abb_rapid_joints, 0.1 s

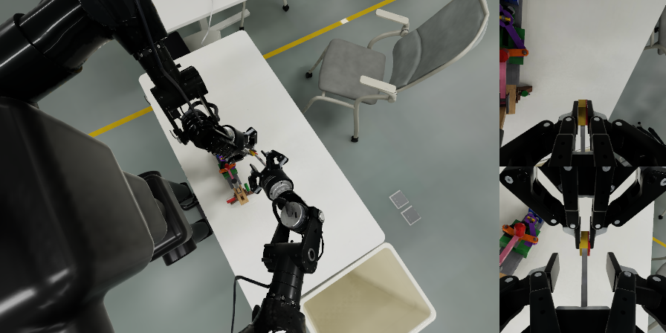R joints 64 -23 2 62 30 17 -37, 382 -4 230, 3 75 -66, 87 30 38, 53. L joints -104 1 32 -95 78 -26 27, 379 38 212, 43 -14 -89, 88 28 39, 13. Camera 280 -142 846, 11 21 -97, 89 -46 0
T_ROB_R: MoveAbsJ [64.2,-23.3,2.0,61.9,29.5,17.3,-37.4], vmax, fine, tool0;
T_ROB_R: g_MoveTo 53.4;
T_ROB_L: MoveAbsJ [-104.4,1.5,31.8,-95.3,77.9,-25.7,26.7], vmax, fine, tool0;
T_ROB_L: g_MoveTo 13.2;

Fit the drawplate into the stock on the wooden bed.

T_ROB_R: MoveAbsJ [67.3,-29.7,-0.6,66.9,33.1,18.5,-38.1], vmax, fine, tool0;
T_ROB_R: g_MoveTo 53.7;
T_ROB_L: g_MoveTo 0.0;
